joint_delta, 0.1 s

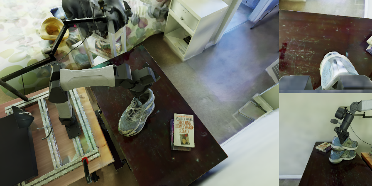R joints -16 106 99 -60 -14 -24, 392 -90 182, 44 13 -89, 20 -98 -4, 10. Camera 234 -416 932, 20 40 -90, 90 -44 0

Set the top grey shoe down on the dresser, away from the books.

R492500588416497492490
